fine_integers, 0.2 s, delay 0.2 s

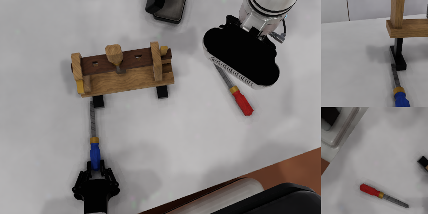R 319 -169 220, 0 -1 -100, 87 50 0, 34. L 259 147 16, 80 -24 -56, -30 -95 -2, 20. Camera 163 46 923, 17 -7 -98, -41 -91 0
31950,-16924,22024,15705,27184,-78,3428,25890,14739,1568,26332,-4173,14098,2002

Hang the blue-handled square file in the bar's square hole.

31937,-16902,22005,15704,27176,-79,3436,25849,14709,3905,26384,-3360,13344,0
